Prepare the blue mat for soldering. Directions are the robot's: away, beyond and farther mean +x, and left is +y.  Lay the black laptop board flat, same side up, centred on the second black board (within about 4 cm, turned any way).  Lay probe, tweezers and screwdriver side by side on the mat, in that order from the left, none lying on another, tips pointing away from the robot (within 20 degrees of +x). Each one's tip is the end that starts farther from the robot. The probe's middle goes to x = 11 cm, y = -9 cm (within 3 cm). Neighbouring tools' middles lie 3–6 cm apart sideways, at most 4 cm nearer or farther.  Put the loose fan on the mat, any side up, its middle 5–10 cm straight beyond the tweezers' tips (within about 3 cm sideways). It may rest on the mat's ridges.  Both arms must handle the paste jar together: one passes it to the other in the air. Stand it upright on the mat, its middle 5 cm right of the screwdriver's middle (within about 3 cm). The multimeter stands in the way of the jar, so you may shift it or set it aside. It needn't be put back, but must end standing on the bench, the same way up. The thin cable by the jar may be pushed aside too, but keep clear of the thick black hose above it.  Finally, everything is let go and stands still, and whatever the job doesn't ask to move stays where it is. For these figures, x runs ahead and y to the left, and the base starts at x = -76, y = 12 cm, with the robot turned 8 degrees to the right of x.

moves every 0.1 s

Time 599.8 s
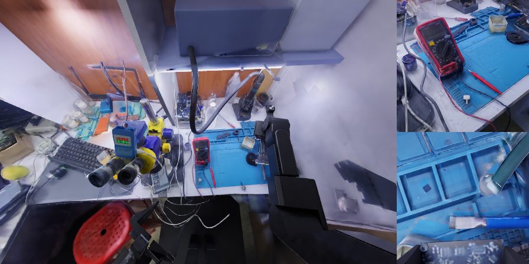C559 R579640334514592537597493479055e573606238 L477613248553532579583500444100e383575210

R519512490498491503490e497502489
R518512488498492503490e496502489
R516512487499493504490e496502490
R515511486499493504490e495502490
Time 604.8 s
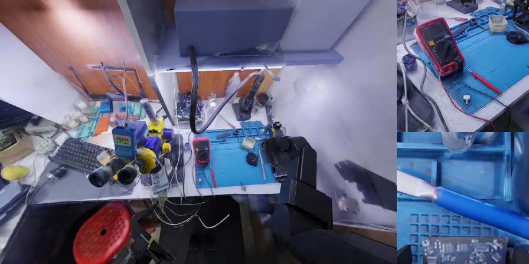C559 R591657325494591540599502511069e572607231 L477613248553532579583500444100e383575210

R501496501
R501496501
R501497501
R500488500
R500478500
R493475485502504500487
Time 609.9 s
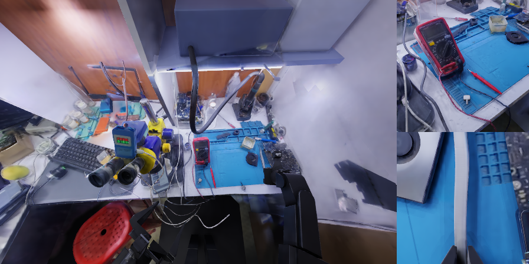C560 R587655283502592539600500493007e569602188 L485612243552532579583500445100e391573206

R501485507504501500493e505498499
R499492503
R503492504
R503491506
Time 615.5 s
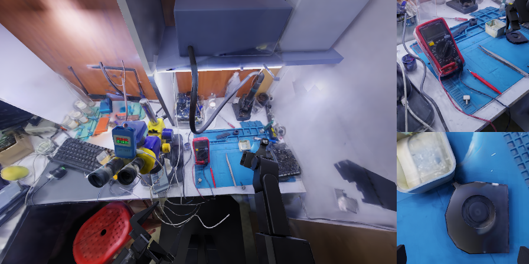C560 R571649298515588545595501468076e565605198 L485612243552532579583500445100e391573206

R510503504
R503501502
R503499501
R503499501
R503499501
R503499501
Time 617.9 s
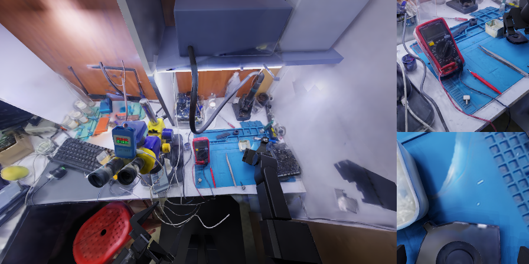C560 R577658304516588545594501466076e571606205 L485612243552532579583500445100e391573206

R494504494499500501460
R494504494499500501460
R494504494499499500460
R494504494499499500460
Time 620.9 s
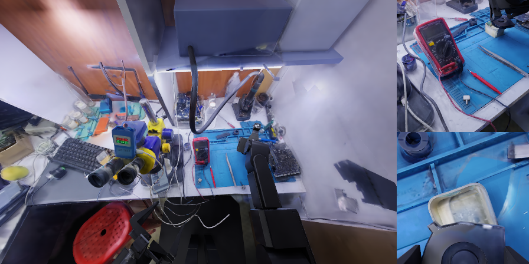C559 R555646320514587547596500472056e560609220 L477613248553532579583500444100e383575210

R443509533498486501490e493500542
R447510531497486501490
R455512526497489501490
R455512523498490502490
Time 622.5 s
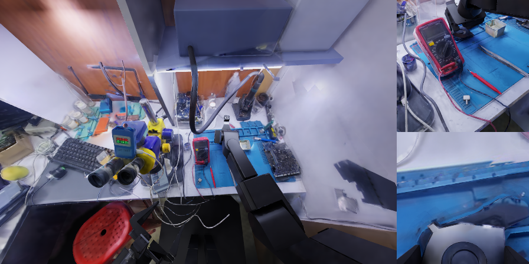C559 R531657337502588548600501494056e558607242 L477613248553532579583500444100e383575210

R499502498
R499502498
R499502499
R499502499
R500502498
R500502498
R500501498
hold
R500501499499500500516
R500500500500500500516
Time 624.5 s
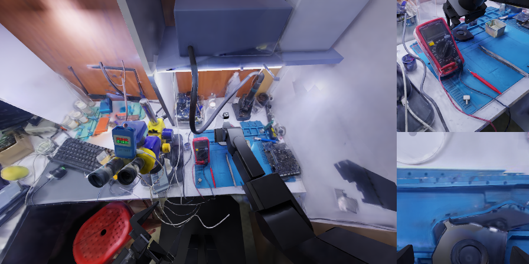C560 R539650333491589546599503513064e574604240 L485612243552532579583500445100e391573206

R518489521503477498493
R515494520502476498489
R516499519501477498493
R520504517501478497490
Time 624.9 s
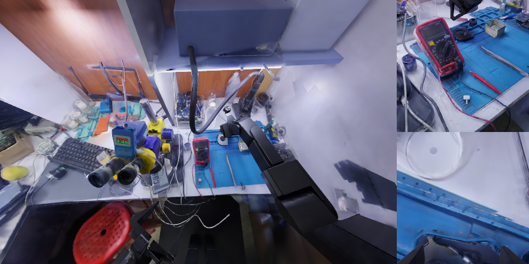C560 R542646340474586544588502548050e588598249 L485612243552532579583500445100e391573206

R520505517500477497494
R520506519499480498492
R522507522500483498495
R523510522499488498494
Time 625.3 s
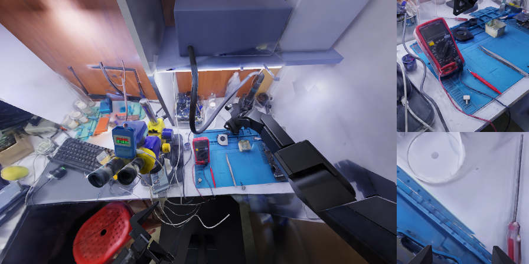C560 R546647347461585536569501572040e596589261 L485612243552532579583500445100e391573206

R525513521498492497500
R523512517498497497500
R520511513498500497500
R513509505498500498500
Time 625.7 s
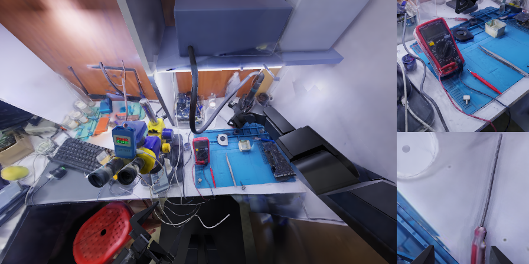C560 R551650353460585533565500576038e597583270 L485612243552532579583500445100e391573206

R508505501
R503501501
R502500501
R502501501
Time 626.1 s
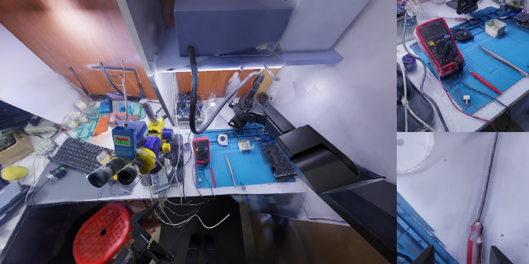C560 R552650353461586533565501576038e597582271 L485612243552532579583500445100e391573206

R502501501
R502500501
hold
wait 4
R502506508500502499500
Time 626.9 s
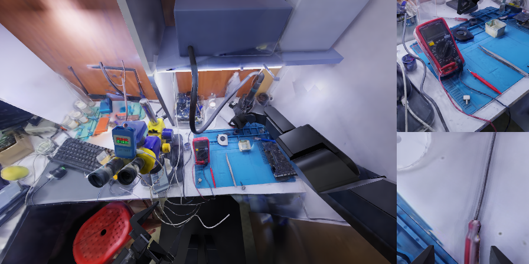C560 R553651354462586533565500576038e597582272 L485612243552532579583500445100e391573206

R504513515500504499500
R503516512499505500500
R493518504498503501500
R491518496
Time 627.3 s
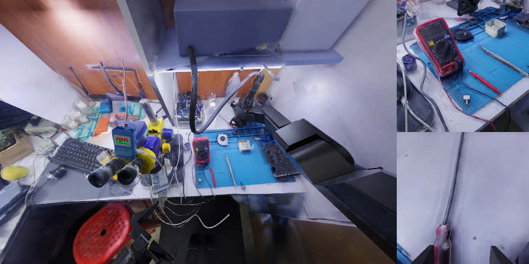C560 R556656358464586535569499572038e594579277 L485612243552532579583500445100e391573206

R494516493
R494509496
R493507496
R490505497
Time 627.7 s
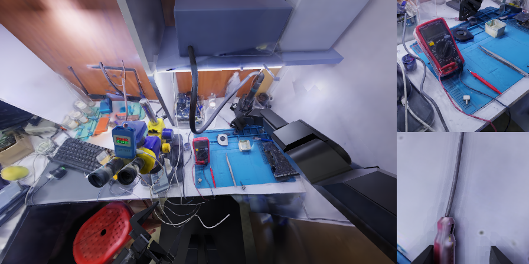C560 R557660357465587535569499572038e593579277 L485612243552532579583500445100e391573206

R490505497
R490504497500499501462
R491502498500499500462
R493501498499500500477
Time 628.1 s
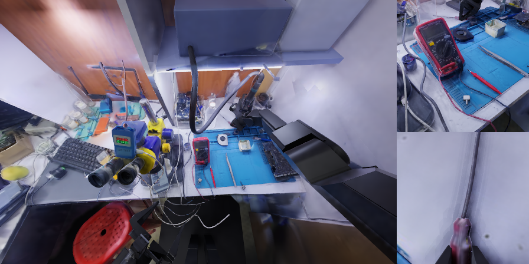C560 R556661357464587535569499572013e593579278 L485612243552532579583500445100e391573206

R493501499500500501488
R493500499500500501488
R493501498499500501488
R492491498
R493482499
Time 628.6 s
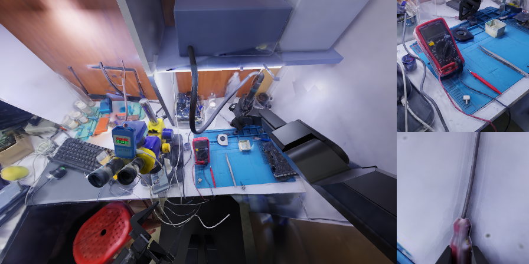C560 R555660356465588533569500572013e593580277 L485612243552532579583500445100e391573206

R495477500
R500475502
R508482503
R510491502
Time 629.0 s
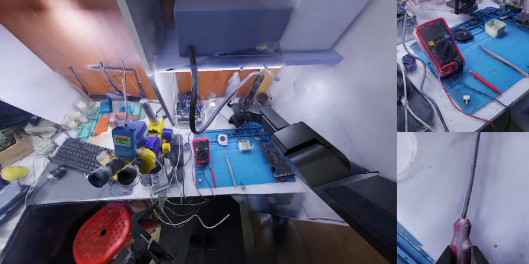C560 R552653357464587534568500573013e594581274 L485612243552532579583500445100e391573206

R509498500
R508499499
R508499499
R508499499
R508499500
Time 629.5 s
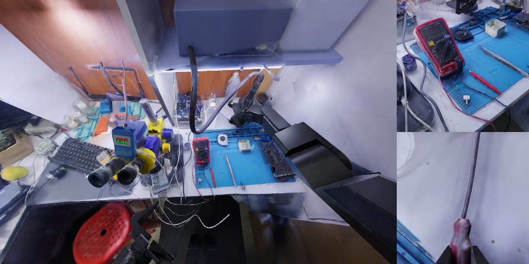C560 R553653356464587534569500573013e595581274 L485612243552532579583500445100e391573206

R505498501
R501498501
hold
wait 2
R499497493501504500490
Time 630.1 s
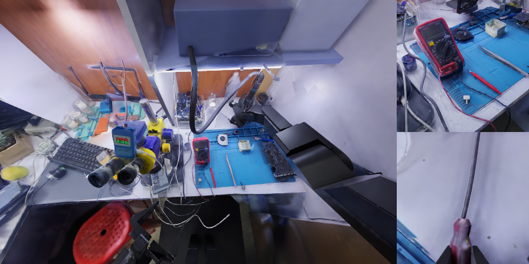C560 R554652357465587535570500571013e595583272 L485612243552532579583500445100e391573206

R499495486501508500490
R495493471501513501490
R494489464501519500490
R490484454502520501490
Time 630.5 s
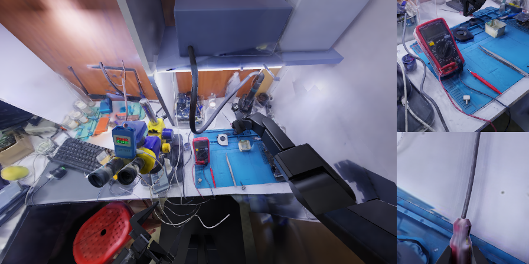C560 R556652345477588540586499551013e596592254 L485612243552532579583500445100e391573206

R487481448503520503490
R489485442504512503490
R488491438503505503490
R497496437502503501490e499508433
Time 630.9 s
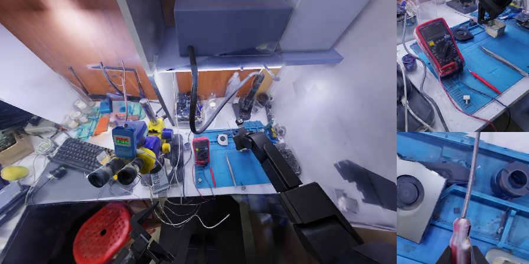C560 R555649321483587546593500536013e596600228 L485612243552532579583500445100e391573206

R503498437502503501490e500503432
R505500437501504501490
R504501438501503500490
R507500446501502500490
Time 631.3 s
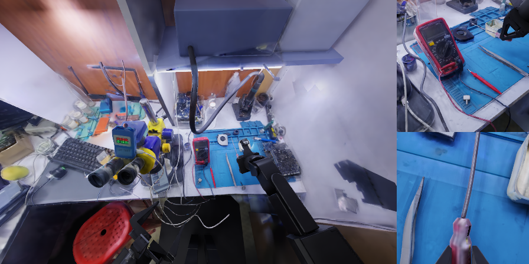C560 R556651296484587547595501531013e596599203 L485612243552532579583500445100e391573206

R509502451500502500490
R507510469
R504518481
R503520493e493501494
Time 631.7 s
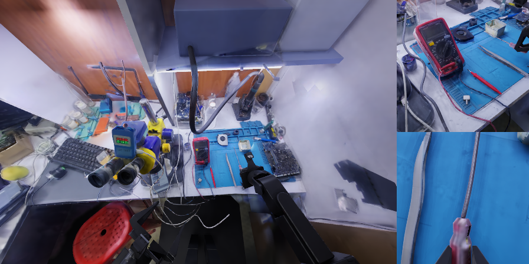C560 R558654285484586549595501530013e597596192 L485612243552532579583500445100e391573206

R503521494e492503498
R502516496
R496512496
R495507498
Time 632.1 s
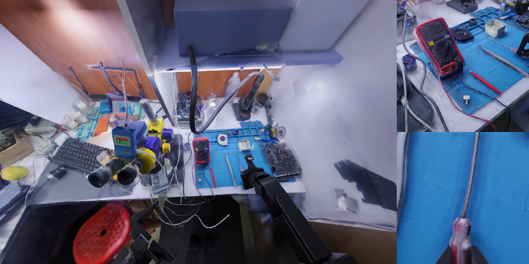C560 R560658284485586548596500529013e597596192 L485612243552532579583500445100e391573206

R495505499
R494504499
R494504499
R494504499
R494503499
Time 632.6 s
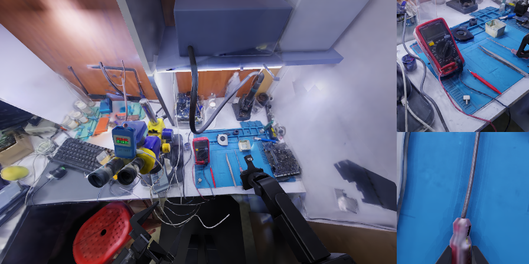C560 R559659284486587548596500529013e596596191 L485612243552532579583500445100e391573206

R496502499
R498501499
hold
hold
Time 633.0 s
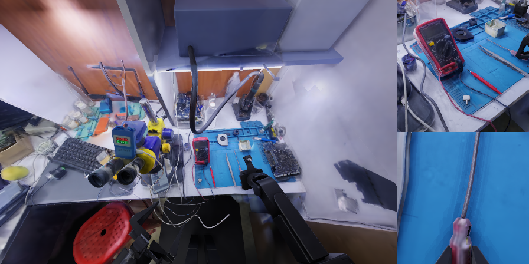C560 R559659284486587547596500529013e595596191 L485612243552532579583500445100e391573206

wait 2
R500499500500501500514
R500499500500501500513
R499499500500500500511
hold
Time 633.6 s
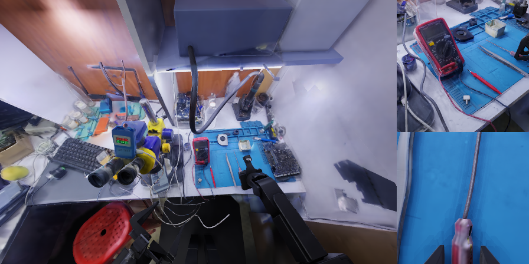C560 R558659284485587548596500529024e595597191 L485612243552532579583500445100e391573206

hold
hold
R501490500
R500481500
R488468500501504500500
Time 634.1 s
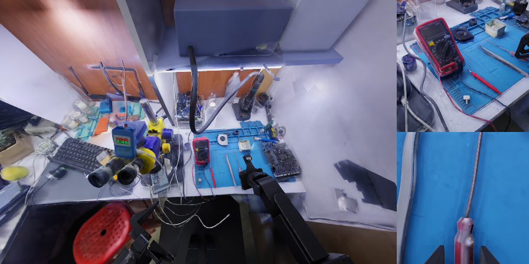C560 R559656283488588546596499528024e593597191 L485612243552532579583500445100e391573206

R476462496500508500500
R451472492499513502506
R435485490498516503506
R433498487497512505505
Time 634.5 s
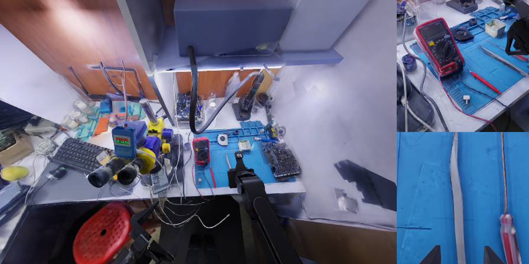C560 R543647282498589546600498508029e575601188 L485612243552532579583500445100e391573206

R443504487497508504500
R461510487497504501500
R467513487497501501500
R474510489e494501505
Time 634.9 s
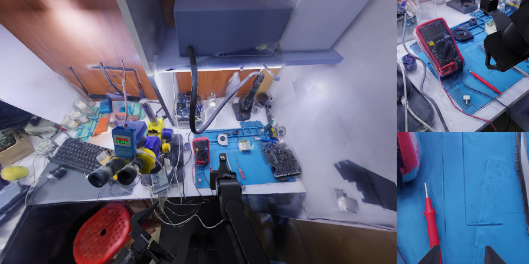C560 R528649279500589545600500501031e560602187 L485612243552532579583500445100e391573206

R481508492e503502508
R489504496
R500503500
R504502501
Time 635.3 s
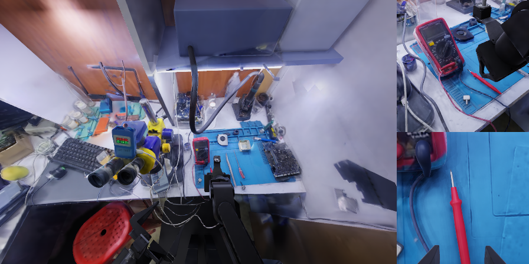C560 R523651277498590544600501502031e559603188 L485612243552532579583500445100e391573206

R503502501
R503501501
R503501501
R503501500
hold
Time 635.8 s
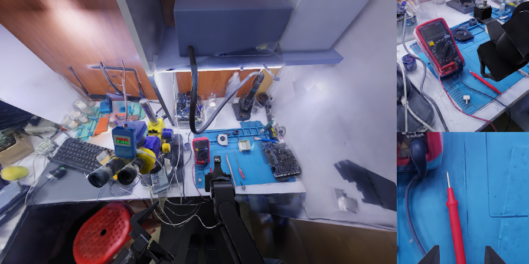C560 R524651278499590544600500502031e561603189 L485612243552532579583500445100e391573206

hold
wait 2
R496506504500494500500
R493512509500488500500
R497516508500489498500
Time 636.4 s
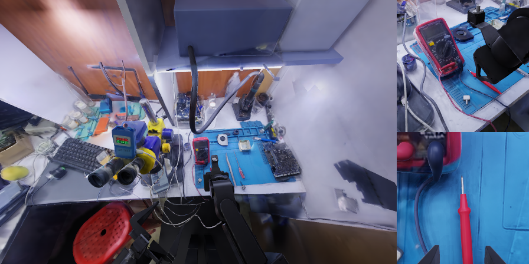C560 R522654280494590544599501512031e564604192 L485612243552532579583500445100e391573206

R501516504500492498500e518503516
R499515496499496500500e514501509
R503512497
R502509496
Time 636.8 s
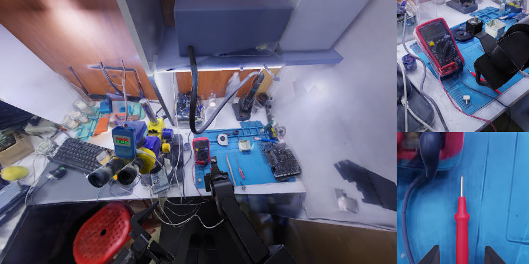C560 R522659280492590543598500517031e569604195 L485612243552532579583500445100e391573206

R500507496
R501505497
R501504496
R502502497499500500469
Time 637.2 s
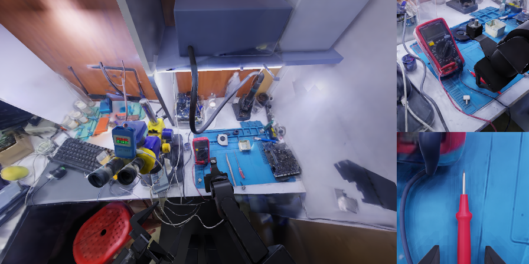C560 R522660280492590544598500518024e569604195 L485612243552532579583500445100e391573206

R502502497499500500469e504499501
R503502497499500499483
R503502498500500499492
R502502498500500499492
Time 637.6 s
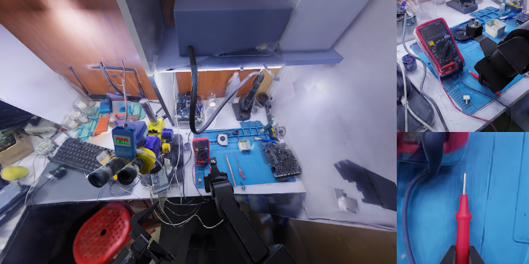C560 R522660279491590544598501518009e570604196 L485612243552532579583500445100e391573206

R502502497499500499492
R502493498
R502484499
R500476501
R497471502
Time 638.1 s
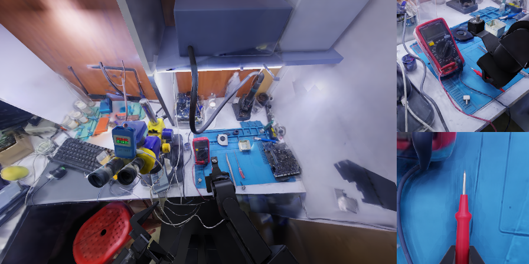C560 R524657279494591541598499518009e570604195 L485612243552532579583500445100e391573206

R494478501502500502492
R496487501502500502492
R497494500
R497494500
R497494500
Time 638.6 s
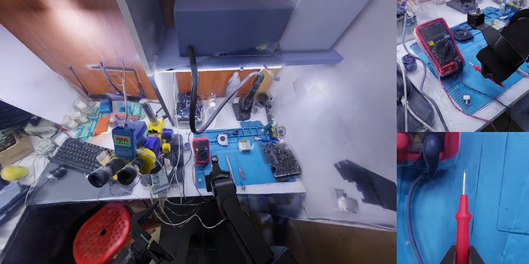C560 R523654279493590542598499518009e570604195 L485612243552532579583500445100e391573206

R497494500
R497495499
R498497499
R498498500
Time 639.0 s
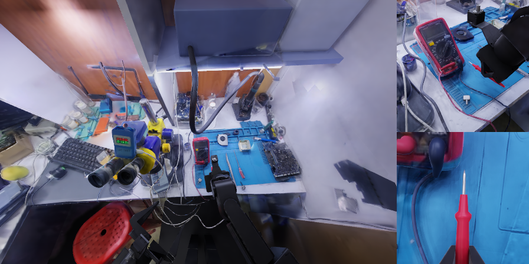C560 R523653279492590543598500518009e571604195 L485612243552532579583500445100e391573206

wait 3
R506499507
R513499513
R526499522501499500492
R536498533
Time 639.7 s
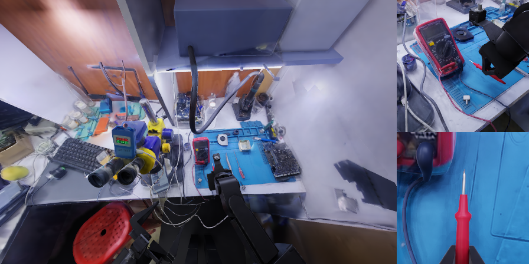C560 R527653282490590541598502520009e574604197 L485612243552532579583500445100e391573206

R533505530502500497492
R522513521
R511519508
R510520502
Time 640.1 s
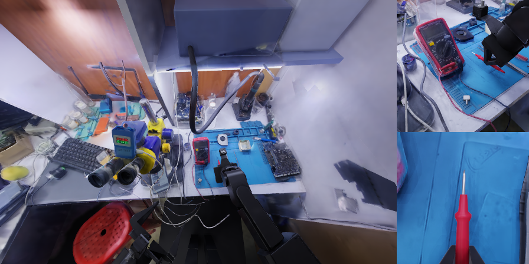C560 R533657288490590543598501521009e578605202 L485612243552532579583500445100e391573206

R508514502
R507509503
R506505505
R506503505
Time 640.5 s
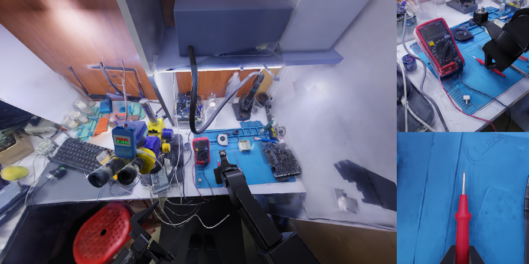C560 R533659287491590543598500521009e578605202 L485612243552532579583500445100e391573206

R505502505
R505502504
R505501504
R505501504
R504501504
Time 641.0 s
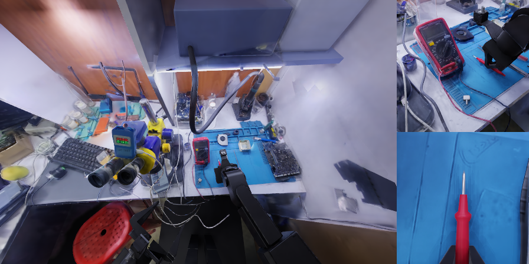C560 R534659288491590543598500520009e578605202 L485612243552532579583500445100e391573206

R503501502
hold
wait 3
R500500500500500500517
R500500500500500500517
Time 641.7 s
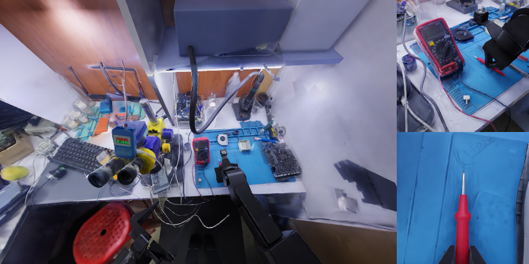C560 R534660289492590542598500520016e579605203 L485612243552532579583500445100e391573206

R500499500500500500514
hold
hold
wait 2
R500490500
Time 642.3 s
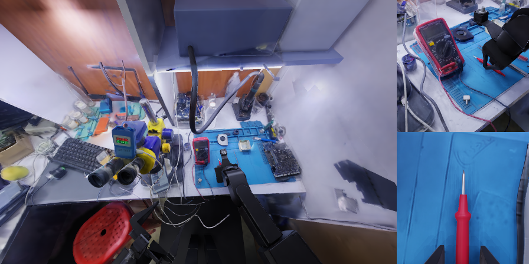C560 R534660288492590542598500520024e579605202 L485612243552532579583500445100e391573206

R500480500
R490465501507500502515
R479454501512501503515
R461462494517501505536
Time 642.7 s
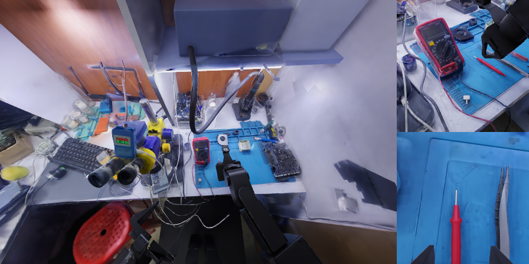C560 R534648291494585553598496518044e578604200 L485612243552532579583500445100e391573206

R446470492521502507529
R442480487517501508537
R450484488515501507523
R464490497511501504524
